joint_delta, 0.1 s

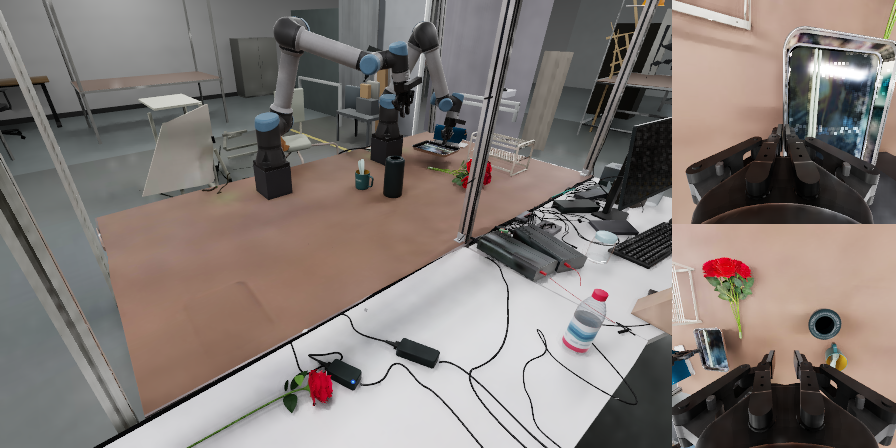R joints -141 -75 91 -116 -77 38, 370 140 405, -1 27 -96, 4 -96 -27, 26. L joints -130 -66 133 -147 -102 44, 180 740 98, 4 -28 -96, 11 -95 28, 3. Camera 1535 -1110 777, -70 51 -51, 59 81 -1

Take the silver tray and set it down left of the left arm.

R500500500500500500501 L509506500497502509497
